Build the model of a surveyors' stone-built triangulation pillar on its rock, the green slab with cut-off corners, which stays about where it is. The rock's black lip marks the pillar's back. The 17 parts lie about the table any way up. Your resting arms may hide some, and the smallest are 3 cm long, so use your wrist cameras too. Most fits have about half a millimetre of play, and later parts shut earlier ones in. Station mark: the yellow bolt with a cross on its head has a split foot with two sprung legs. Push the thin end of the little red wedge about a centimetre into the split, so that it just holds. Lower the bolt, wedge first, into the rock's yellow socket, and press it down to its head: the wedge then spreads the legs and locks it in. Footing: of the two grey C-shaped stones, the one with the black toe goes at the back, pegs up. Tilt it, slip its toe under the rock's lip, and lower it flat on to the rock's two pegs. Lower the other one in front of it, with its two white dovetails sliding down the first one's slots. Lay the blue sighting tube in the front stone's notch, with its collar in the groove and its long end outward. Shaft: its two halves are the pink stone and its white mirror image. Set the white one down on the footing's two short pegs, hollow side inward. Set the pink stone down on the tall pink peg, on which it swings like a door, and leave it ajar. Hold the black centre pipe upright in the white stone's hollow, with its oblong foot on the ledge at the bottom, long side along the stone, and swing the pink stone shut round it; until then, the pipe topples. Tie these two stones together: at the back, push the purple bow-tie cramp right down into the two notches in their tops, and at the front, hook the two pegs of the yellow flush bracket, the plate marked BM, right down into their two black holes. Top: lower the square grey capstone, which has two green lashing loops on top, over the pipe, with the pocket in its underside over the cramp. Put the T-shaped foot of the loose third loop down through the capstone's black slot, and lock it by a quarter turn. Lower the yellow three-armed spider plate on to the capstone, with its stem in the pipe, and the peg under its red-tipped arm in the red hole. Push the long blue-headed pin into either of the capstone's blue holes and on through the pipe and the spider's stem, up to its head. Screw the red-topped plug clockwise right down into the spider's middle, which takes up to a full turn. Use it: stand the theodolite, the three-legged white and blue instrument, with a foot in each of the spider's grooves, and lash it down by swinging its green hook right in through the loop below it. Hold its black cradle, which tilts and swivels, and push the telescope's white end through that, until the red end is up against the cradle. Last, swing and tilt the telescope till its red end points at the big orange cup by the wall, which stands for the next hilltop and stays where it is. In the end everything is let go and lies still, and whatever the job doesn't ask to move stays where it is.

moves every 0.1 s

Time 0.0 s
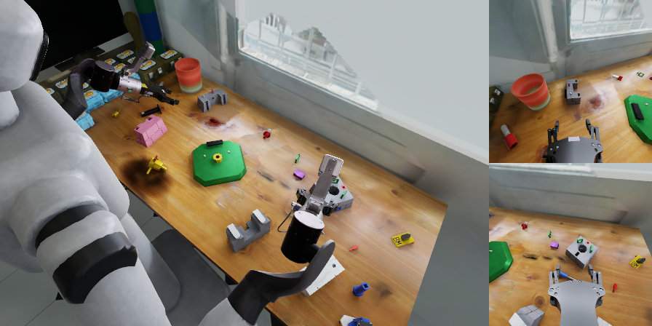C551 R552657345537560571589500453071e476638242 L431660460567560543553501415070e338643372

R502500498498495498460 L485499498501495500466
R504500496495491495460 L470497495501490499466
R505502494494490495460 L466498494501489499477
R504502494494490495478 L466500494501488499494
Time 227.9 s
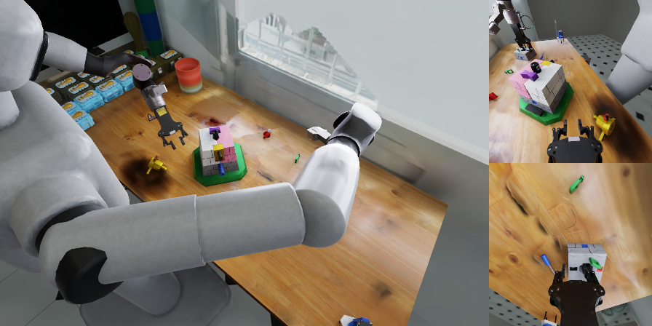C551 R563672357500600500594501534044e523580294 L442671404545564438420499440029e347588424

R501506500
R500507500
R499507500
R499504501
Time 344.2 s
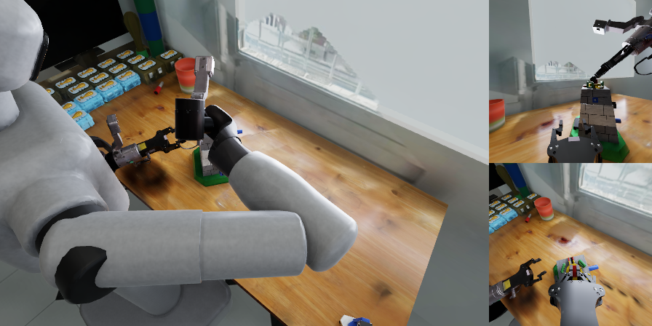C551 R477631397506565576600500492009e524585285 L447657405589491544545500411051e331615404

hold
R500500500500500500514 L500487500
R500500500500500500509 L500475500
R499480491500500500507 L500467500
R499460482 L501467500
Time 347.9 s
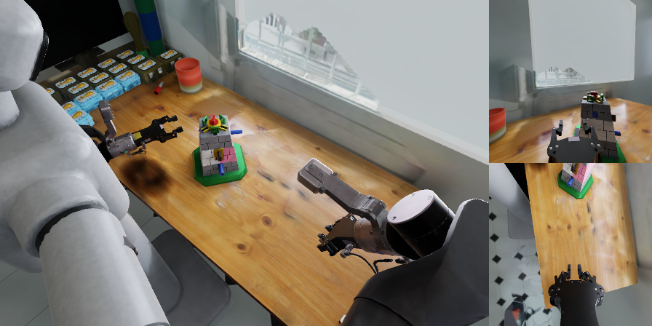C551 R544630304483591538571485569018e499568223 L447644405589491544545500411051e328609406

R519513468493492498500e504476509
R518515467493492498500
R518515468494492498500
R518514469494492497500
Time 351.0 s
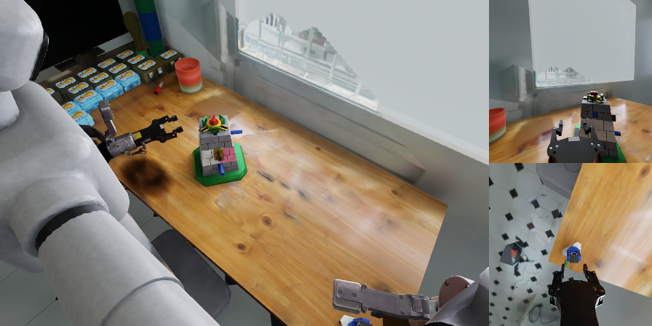C551 R567654265489599503528500596051e508558236 L447644405589491544545500411051e328609406

R498508501500500499511
R497508501
R497508501
R498508501
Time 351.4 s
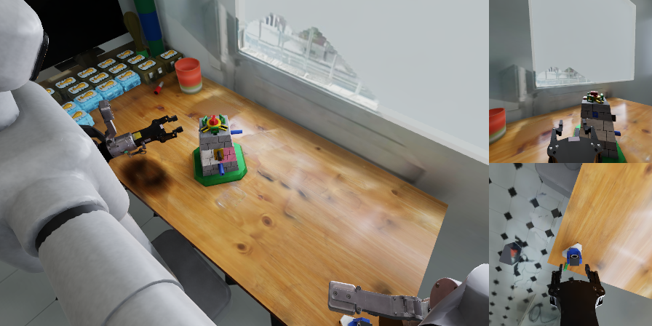C551 R567657265490599503527500596058e507559235 L447644405589491544545500411051e328609406

R499507501
R499506502
R499507502
R499506501
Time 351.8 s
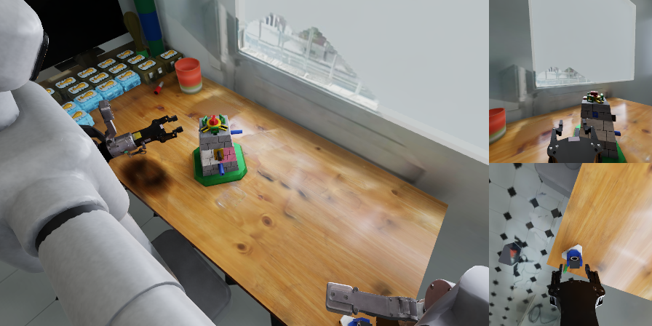C551 R566660265490599503527500596058e508561235 L447644405589491544545500411051e328609406

R499506501
R499507501
R499506501
R499506501
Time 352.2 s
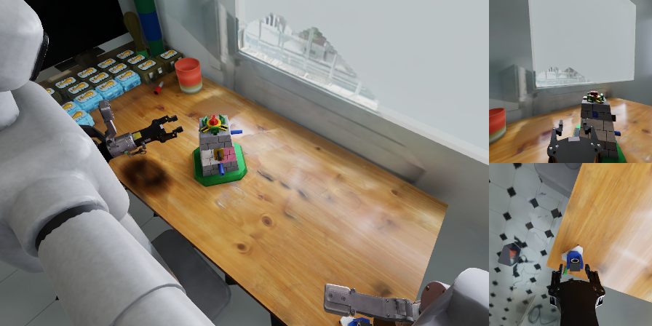C551 R566662265490599503527500596058e508562234 L447644405589491544545500411051e328609406

R499507501
R499507501
R499506502
R499507501
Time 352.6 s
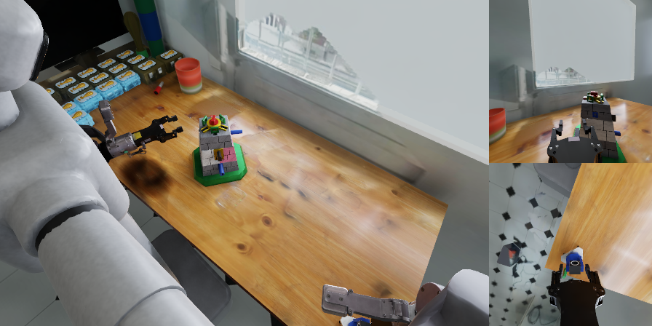C551 R566664266490599503527500596058e508564234 L447644405589491544545500411051e328609406

R499506501
R499506501
R500507501
R499506501
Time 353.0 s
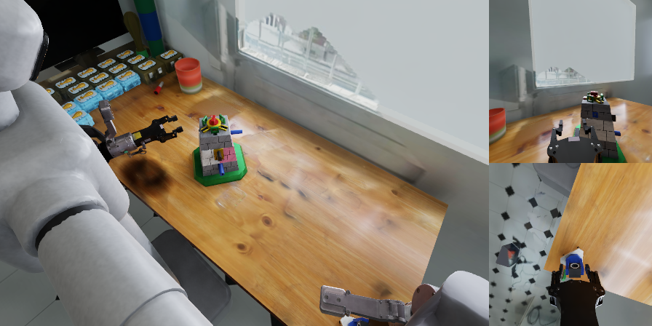C551 R565667266490599503527499596058e508566234 L447644405589491544545500411051e328609406

R499506500
R499507500
R499507501
R500503501
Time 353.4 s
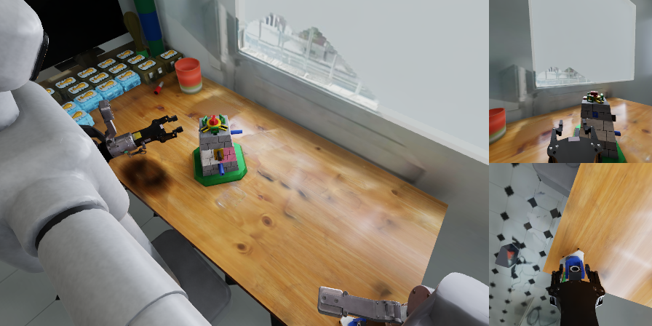C551 R565669266490599504527499596058e508568233 L447644405589491544545500411051e328609406

Re501497503
Re501496503
hold
hold
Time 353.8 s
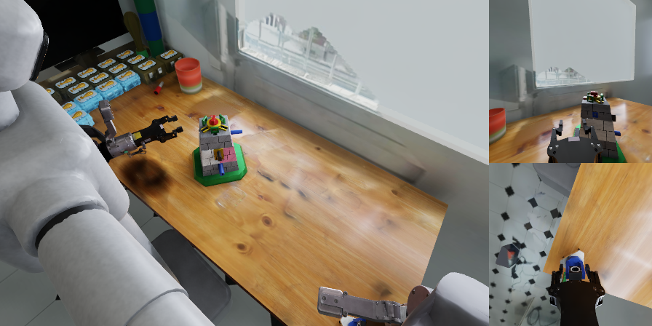C551 R565669266490599503527500596058e509567234 L447644405589491544545500411051e328609406

hold
hold
R500500500500500500460
R500500500500500500460
R500500500500500500460
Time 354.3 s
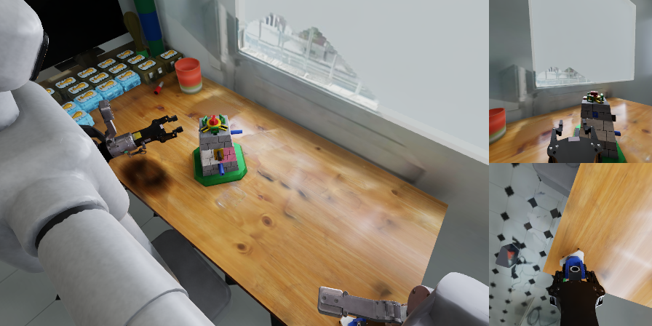C551 R565669266490599503527500596042e509567234 L447644405589491544545500411051e328609406

R500500500500500500460
R500500500500500500460
R500500500500500500460
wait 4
R500477500
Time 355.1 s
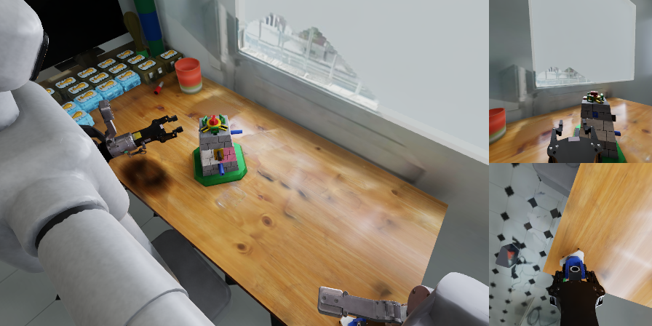C551 R565668266489599504528500596042e508566234 L447644405589491544545500411051e328609406

R500454499
R500461509504505500490
R493482519508512501490
R486495525511514503490
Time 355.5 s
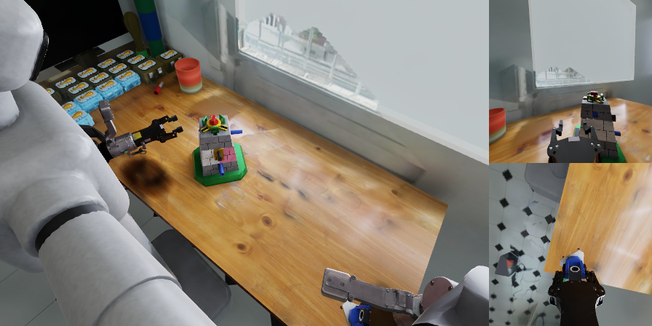C551 R563657272488598514539492592042e506556235 L447644405589491544545500411051e328609406

R488494526512514503490e490498489
R487494529511513504490e492504489
R485495535512511505490
R489496526508507504490
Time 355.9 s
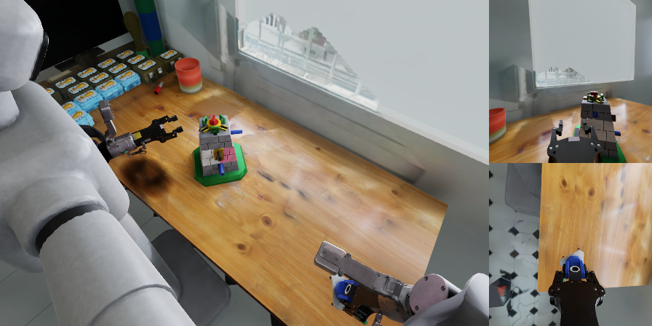C551 R557655284487594531555481581042e504556232 L447644405589491544545500411051e328609406

R490497524507506504490
R488496530509508506490
R487496529508507505490
R487495528507506505490e499510494
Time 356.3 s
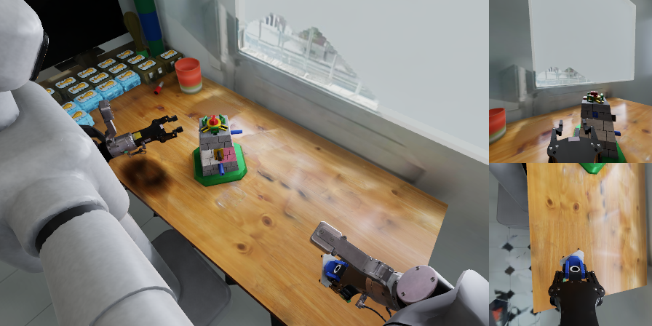C551 R553653294484590542565478573042e504557232 L447644405589491544545500411051e328609406

R486493532508506507490e499513494
R485492538510506507490
R491495523506503504490
R490494523505501504490
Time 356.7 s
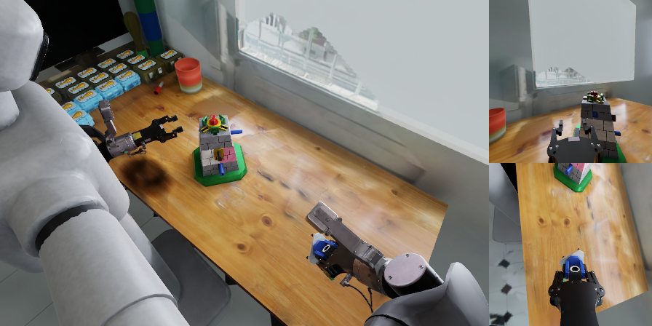C551 R549651305480584551572477565042e504561230 L447644405589491544545500411051e328609406

R488491529505502506490
R484489536506501507490
R490493523504500504490
R489492523504500504490
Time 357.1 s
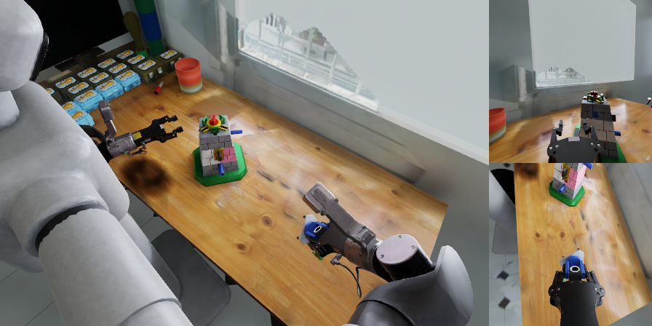C551 R544648315476579556575479562042e505566230 L447644405589491544545500411051e328609406

R486490528504501506490
R482487536506500507490
R489491523505500504490
R489490522504499504490
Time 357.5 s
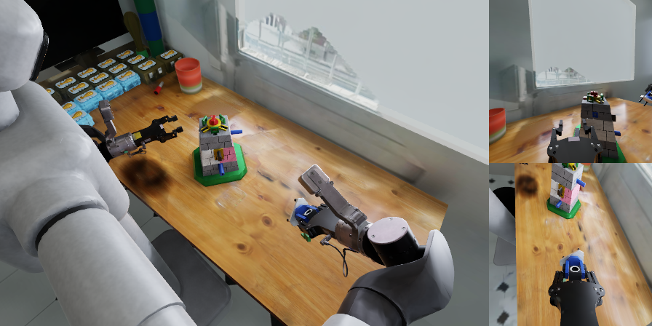C551 R539645325470574560578482560042e507573230 L447644405589491544545500411051e328609406

R486488527503499505490
R482484536505499506490
R488488524504499503490
R487487523504498503490
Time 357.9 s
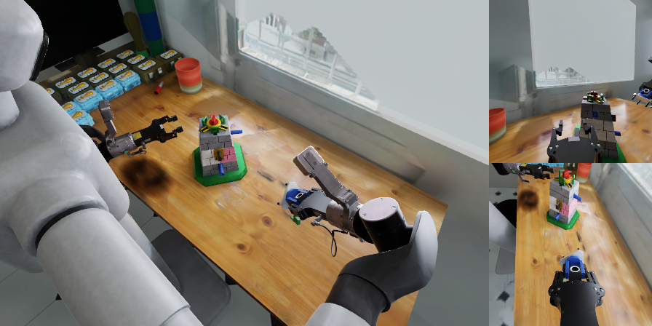C551 R534642335465570562578485560042e508585232 L447644405589491544545500411051e328609406

R484485526502497504490
R480481533503496505490
R488485523503497503490
R487486522502497503490
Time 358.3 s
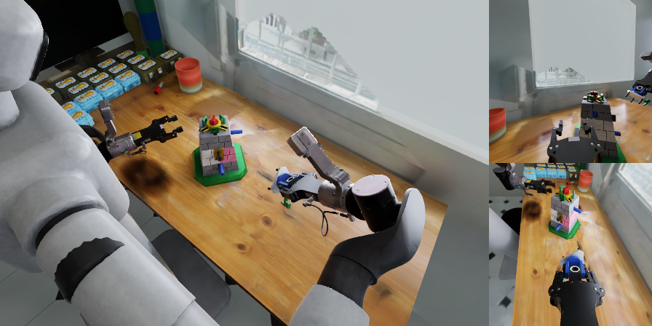C551 R528638344459567562577489563042e510596237 L447644405589491544545500411051e328609406

R483485525501497503490e509509517
R479481531502496504490e511508521
R487486520501497502490
R486486519501496501490
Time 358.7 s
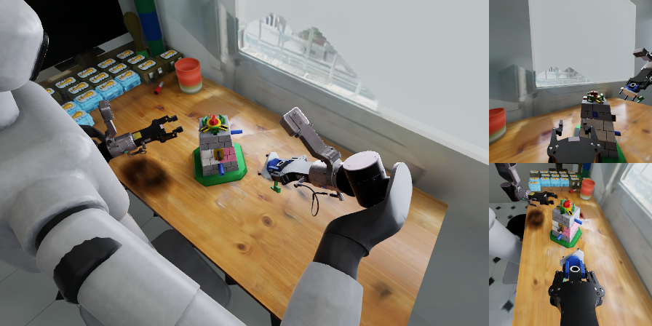C551 R522633352454566560575493565042e513599244 L447644405589491544545500411051e328609406

R482485522499496502490
R476481528499494503490e512501526
R484486519500496501490e510493515
R486486517499496499490
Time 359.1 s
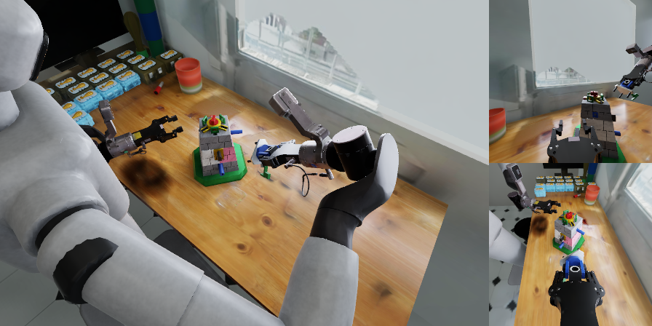C551 R515628360450566556572496569042e517599252 L447644405589491544545500411051e328609406

R481484521497496500490
R474480526498494501490
R484486517499496500490e509487517
R485487515498496499490
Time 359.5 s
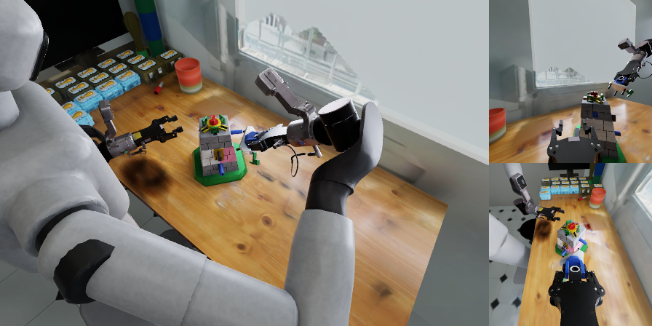C551 R508623368446568550568500573042e520597261 L447644405589491544545500411051e328609406

R482485519495496497490
R473480524495494497490
R483485515498495498490
R484486514496496497490
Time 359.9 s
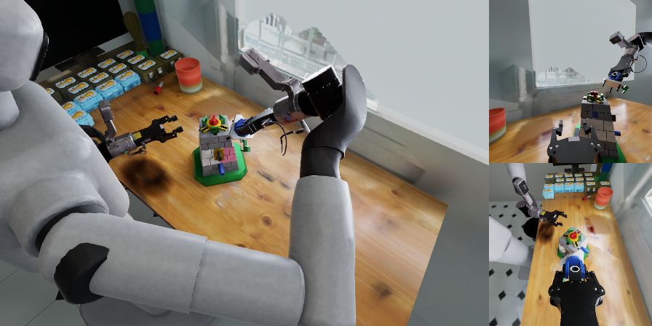C551 R501618375446572543565503576042e523591271 L447644405589491544545500411051e328609406

R480486517493496495490e506469529
R472480522493495494490
R475481522491497491490
R473482521490497489490e496451542
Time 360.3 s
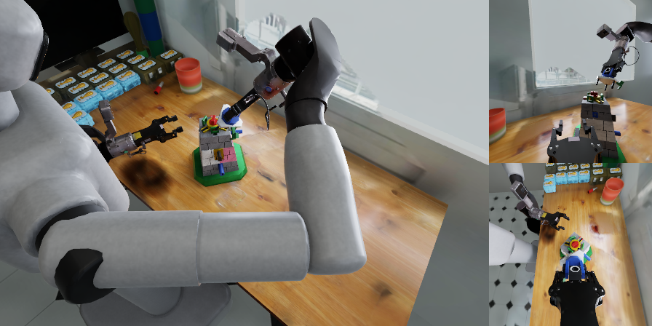C551 R491613382451582531562508578042e524578285 L447644405589491544545500411051e328609406

R478484516492497490490
R484485516492500487490
R483487516490503486490
R480485516490503484490
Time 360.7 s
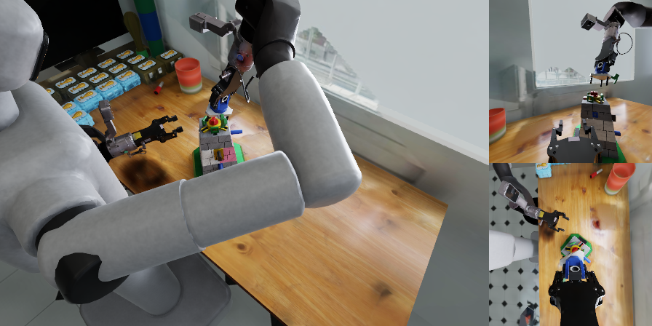C551 R483608389466592519565508576042e519561299 L447644405589491544545500411051e328609406

R483486515490505483490e469448535
R486488514491507483490
R489489514493507482490
R494501508496504489490
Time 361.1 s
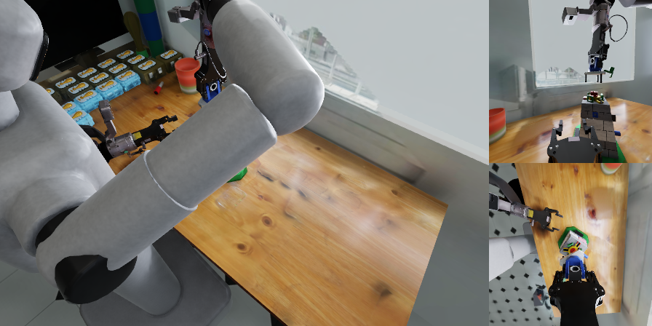C551 R477605394489599510572501569042e507545311 L447644405589491544545500411051e328609406

R497510503498501496490
R501514500e497496500
R499512500e496493499
R502508500
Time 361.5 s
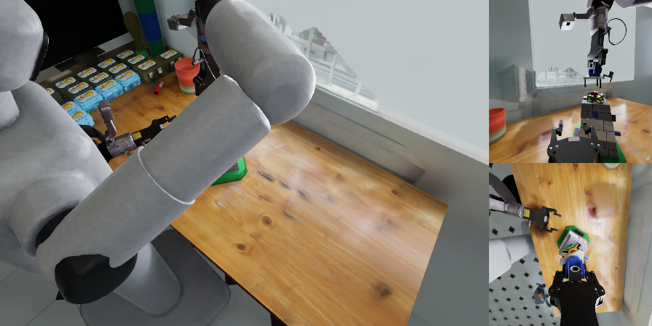C551 R477610394490599509573501568042e505544313 L447644405589491544545500411051e328609406

R501508500
R499508499
R499507500500500499490e495491499
R499506500e492488499
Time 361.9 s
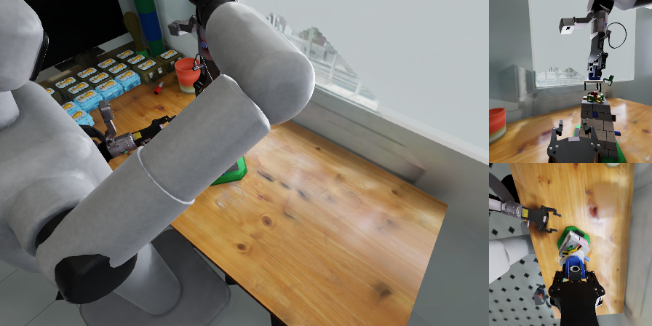C551 R477613394490599508573501568042e505543313 L447644405589491544545500411051e328609406

R502504500
hold
hold
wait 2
R500502500500501500490
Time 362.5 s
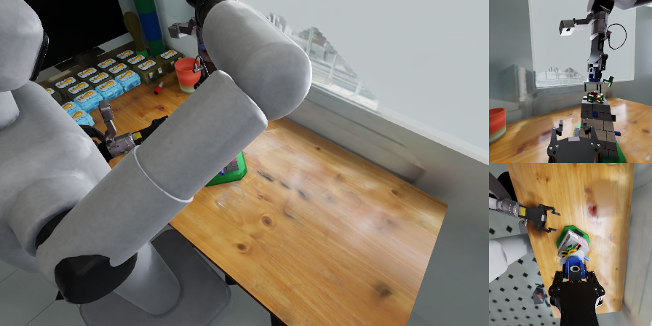C551 R477614394492599509573500568042e504542313 L447644405589491544545500411051e328609406

R500504500
R499505500500502500490
R499504500e493490500
R499504500499501500490e490487500
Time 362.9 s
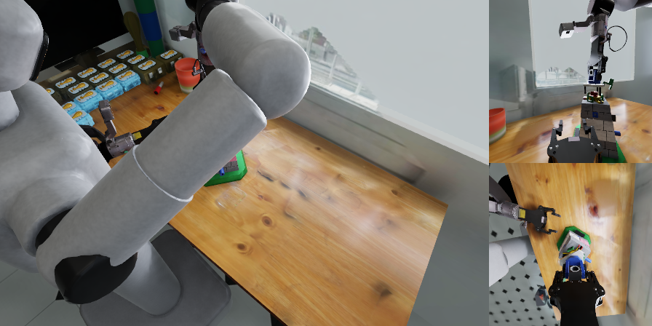C551 R476616394491599508575501566042e503542313 L447644405589491544545500411051e328609406

R504503500499502497490
R503504500
R501505500
R499505500500501500490e492490500
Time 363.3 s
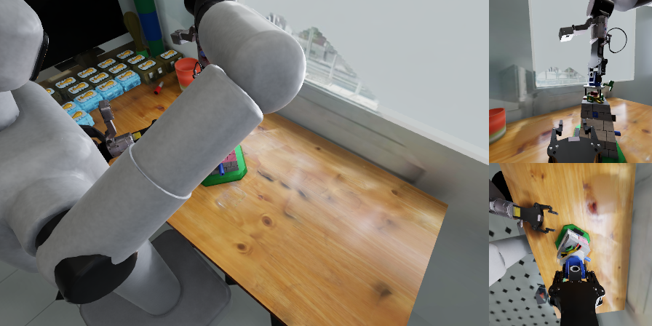C551 R477618394492599508576501565042e502540314 L447644405589491544545500411051e328609406

R499505500500502500490e489487500
R503503500
R503503500
R500503500
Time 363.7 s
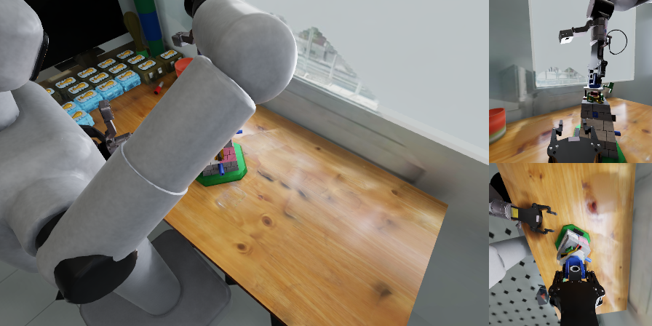C551 R477620394494599508577500564042e499537314 L447644405589491544545500411051e328609406

R500504500e491490500
R500504500e488488500
R503503499
R502504499
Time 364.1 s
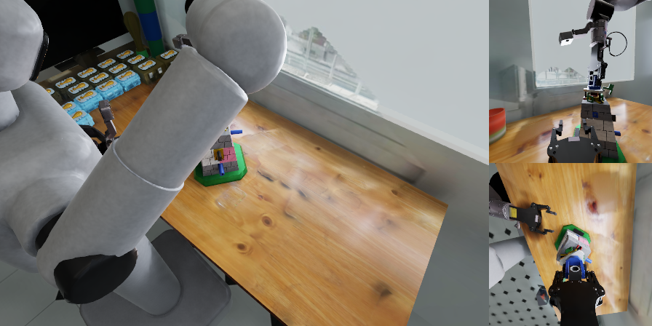C551 R477621394493599508577500564042e497535314 L447644405589491544545500411051e328609406

R500504499
R500503499e494495501
R500500500
R500500500500500500490
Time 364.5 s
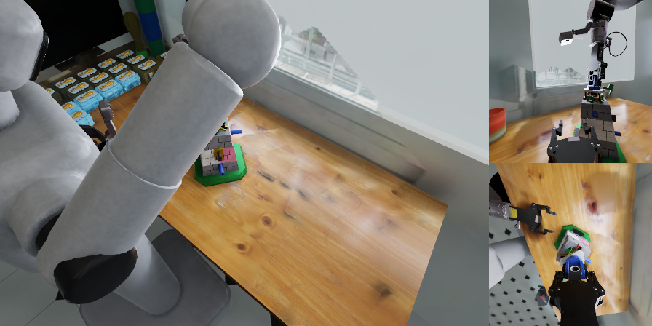C551 R477621394493599508577500564042e495533314 L447644405589491544545500411051e328609406

hold
hold
hold
hold
R500501500500500500514
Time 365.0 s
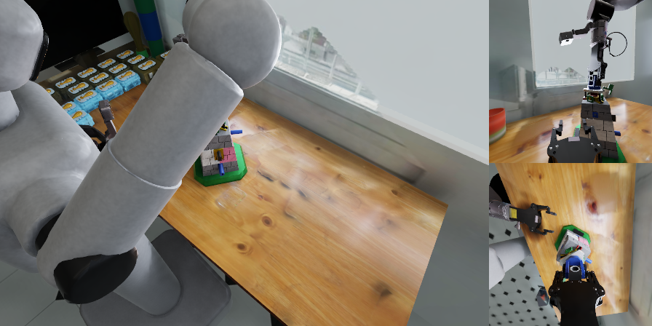C551 R477621394493599509577500563042e496533314 L447644405589491544545500411051e328609406

R500501500500500500509
R500500500500500500508
hold
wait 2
R501479498
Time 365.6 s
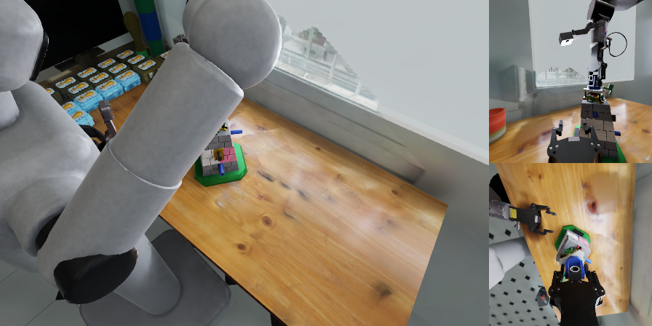C551 R477620394493599508577501564050e495533313 L447644405589491544545500411051e328609406

R503459496
R506455497503495499500
R505463495506489499500
R504475491506486499500
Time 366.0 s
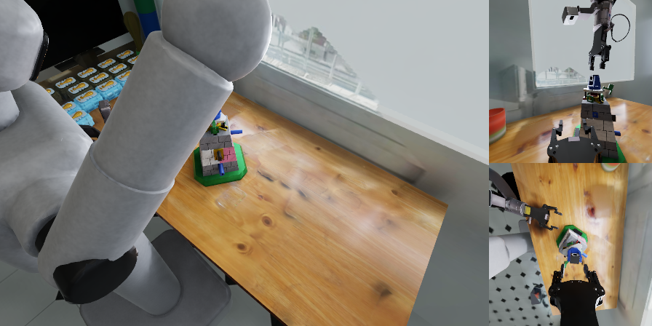C551 R478605392492599512570497572050e493527307 L447644405589491544545500411051e328609406

R504483490506484500500
R503489490506484500500
R503491490507484500500
R501494490507484500500
